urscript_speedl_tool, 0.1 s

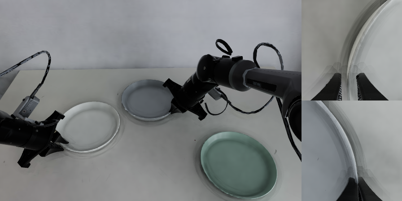R 61 487 441, -39 88 26, 72 47 -50, 3. L -242 486 321, 30 88 36, 55 -47 69, 17. Camera 509, -1 71 70, 100 1 0

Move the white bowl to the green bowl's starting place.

speedl(in_tool([-0.001, 0.003, 0.003, 0.00, 0.00, 0.00]), a=5) # right
rq_move(255) # right
speedl(in_tool([0.000, 0.000, 0.000, 0.00, 0.00, 0.00]), a=5) # left
rq_move(206) # left
